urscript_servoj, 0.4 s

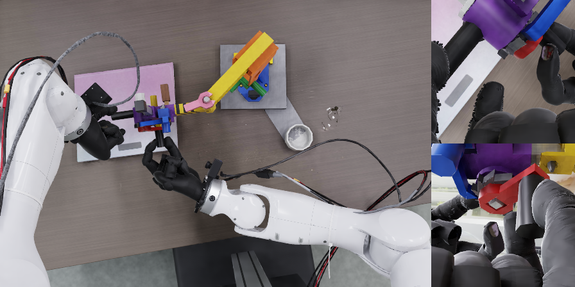R joints -56 -75 4 -79 -148 24 14, 449 163 188, 88 26 -40, -1 -83 -56, 15, tips 15 -129 192, 16 -157 188, -2 -123 118, 10 -123 107, 23 -120 99. L joints -22 -62 60 -63 132 46 77, 498 235 239, 49 -38 -79, -87 -8 -49, 33, tips -25 118 198, -22 161 196, -27 122 117, -12 121 111, 6 120 104. Camera 347 50 1167, 8 -1 -100, -16 -99 0
servoj([-0.9695, -1.3168, 0.0752, -1.3786, -2.5757, 0.4260, 0.2394]) # right
rq_move(215) # right
set_thumb([0.015, -0.129, 0.192]) # right
set_index([0.016, -0.157, 0.188]) # right
set_middle([-0.002, -0.123, 0.118]) # right
set_ring([0.010, -0.123, 0.107]) # right
set_little([0.023, -0.120, 0.099]) # right
servoj([-0.3840, -1.0902, 1.0525, -1.0982, 2.2996, 0.7971, 1.3523]) # left
rq_move(163) # left
set_thumb([-0.025, 0.118, 0.198]) # left
set_index([-0.022, 0.161, 0.196]) # left
set_middle([-0.027, 0.122, 0.117]) # left
set_ring([-0.012, 0.121, 0.111]) # left
set_little([0.006, 0.120, 0.104]) # left

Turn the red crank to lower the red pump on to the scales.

rq_move(255) # right
set_index([0.015, -0.158, 0.188]) # right
set_little([0.024, -0.120, 0.099]) # right
servoj([-0.5300, -1.0236, 1.0956, -1.3457, 2.1829, 0.5125, 1.2314]) # left
rq_move(206) # left
set_thumb([-0.017, 0.127, 0.194]) # left
set_index([-0.018, 0.154, 0.193]) # left
set_middle([-0.027, 0.122, 0.116]) # left
